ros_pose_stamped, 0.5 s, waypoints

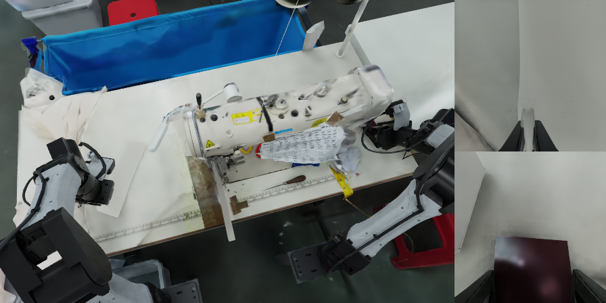R 324 -522 17, 69 19 -70, 15 -98 -12, 55. L 318 347 32, 0 13 -99, -37 -92 -12, 8. Camera 63 38 811, 36 -10 -93, -26 -97 0
right_pose: {position: {x: 0.3242, y: -0.5225, z: 0.0169}, orientation: {x: -0.920, y: -0.048, z: -0.381, w: 0.083}}
right_gripper: {position: 0.0554}
left_pose: {position: {x: 0.3175, y: 0.3466, z: 0.0321}, orientation: {x: -0.980, y: 0.186, z: 0.011, w: 0.063}}
left_gripper: {position: 0.0084}

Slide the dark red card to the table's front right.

right_pose: {position: {x: 0.2084, y: -0.5208, z: 0.0386}, orientation: {x: -0.913, y: -0.076, z: -0.400, w: 0.042}}
right_gripper: {position: 0.0490}
left_pose: {position: {x: 0.3516, y: 0.4977, z: 0.0638}, orientation: {x: -0.949, y: 0.280, z: 0.018, w: 0.145}}
left_gripper: {position: 0.0027}
